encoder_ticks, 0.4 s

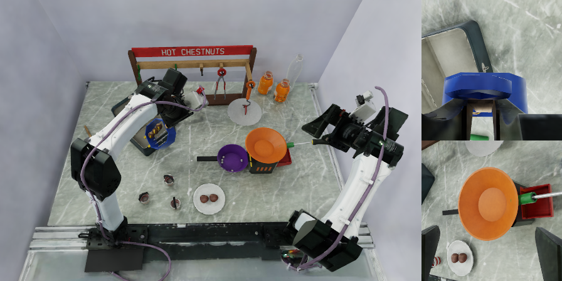R joints -37 61 74 -62 -44 0, 247 -340 308, 80 28 -54, -6 -85 -52, 88. L joints -31 104 100 -61 1 35, 366 114 198, 38 -24 -89, -86 -45 -25, 16. Camera -175 17 953, 52 -4 -85, -2 -100 3
1630,2740,2895,1341,1543,2051,88,1700,3226,3183,1357,2061,2449,16

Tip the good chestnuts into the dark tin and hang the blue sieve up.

1630,2740,2895,1341,1543,2051,88,1698,3273,3223,1425,2021,2660,0
